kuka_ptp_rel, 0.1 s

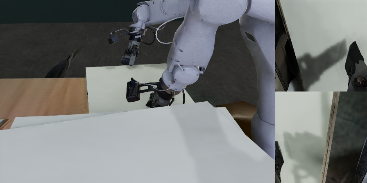R joints -14 -23 14 -40 14 -42 70, 446 -564 50, 28 39 -88, 22 -91 -34, 85. L joints 154 87 -134 -103 -94 16 20, 395 -68 47, 38 -41 -83, -7 -91 42, 60. Camera 499 988 579, -6 -92 -39, -100 6 0

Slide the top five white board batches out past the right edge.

R: GRIP(85.2)
L: PTP_REL {A1 -0.01, A2 0.09, A3 -0.11, A4 0.06, A5 -0.05, A6 0.04, A7 0.02}
L: GRIP(59.7)
